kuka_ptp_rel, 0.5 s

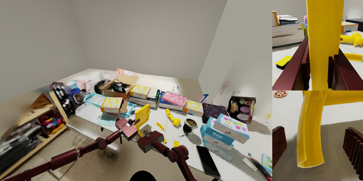R joints 110 -87 -109 -96 20 50 -14, 551 -50 45, 74 45 -49, 52 -86 0, 55. L joints 45 72 -18 -77 100 14 -145, 618 -16 128, 68 -73 0, -73 -68 0, 11. Base. Camera 95 -1 705, 87 0 -50, 0 -100 1

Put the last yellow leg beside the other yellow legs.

R: PTP_REL {A1 2.15, A2 -1.12, A3 -0.77, A4 4.08, A5 -0.19, A6 -1.75, A7 -0.14}
R: GRIP(0.0)
L: PTP_REL {A1 0.00, A2 -0.01, A3 -0.05, A4 0.04, A5 0.00, A6 0.08, A7 0.26}
L: GRIP(0.0)
